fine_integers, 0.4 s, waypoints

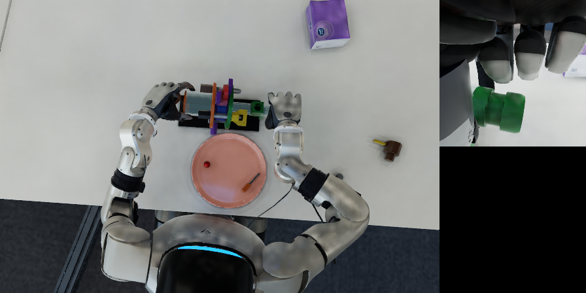R 335 -111 78, 2 9 -100, -100 -7 -2, 32, tips -13 -75 125, -14 -120 124, -1 -82 78, 13 -84 74, 29 -88 66. L 322 89 95, 7 -82 -57, 100 7 3, 55, tips 17 56 136, 15 125 135, 20 80 83, 32 82 74, 44 86 63. Camera 132 -11 899, 12 2 -99, 13 -99 0
33507,-11111,7815,-22427,20841,749,3234,-1330,-7487,12525,-1358,-11975,12438,-126,-8227,7785,1314,-8441,7357,2852,-8839,6633,32156,8945,9536,15780,16649,-8033,5480,1659,5576,13587,1517,12513,13478,1955,8010,8256,3210,8235,7423,4431,8575,6321

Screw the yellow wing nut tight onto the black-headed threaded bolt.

33496,-11337,7897,-22389,20971,774,3813,-1330,-7487,12525,-1358,-11975,12438,-126,-8227,7784,1313,-8444,7341,2852,-8839,6632,32127,8953,9552,15765,16721,-8028,1179,1653,5561,13589,1518,12510,13478,1951,8012,8249,3209,8236,7422,4431,8576,6321
